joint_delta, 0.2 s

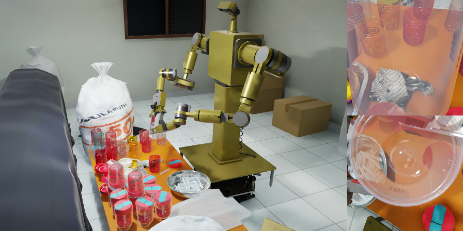R joints -71 95 -144 98 16 -73 -137, 491 2 305, 30 57 -77, 35 -81 -47, 81. L joints -112 -82 134 -76 -74 50 66, 495 19 264, 10 -87 -48, -99 -11 0, 69. Camera 989 1675 997, -32 -88 -34, -94 34 0

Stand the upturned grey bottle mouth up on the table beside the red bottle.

R499504497485497513497501 L500500500500500500500494
